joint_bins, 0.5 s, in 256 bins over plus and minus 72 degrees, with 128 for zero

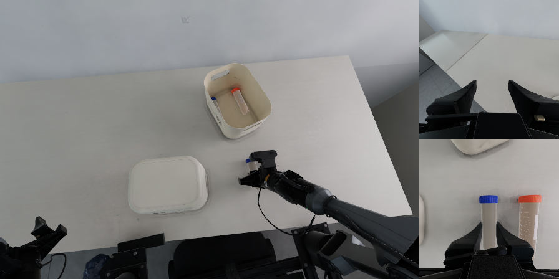R joints 29 93 -32 -6 15 39, 248 -171 26, 29 11 -95, -5 -99 -13, 29. L joints 23 38 -30 23 32 -13, 197 436 251, 66 51 -55, 48 -85 -22, 70. Camera 181 9 733, 31 -6 -95, -19 -98 0

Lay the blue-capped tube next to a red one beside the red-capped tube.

128 128 128 127 128 129 117 128 128 128 128 128 128 179
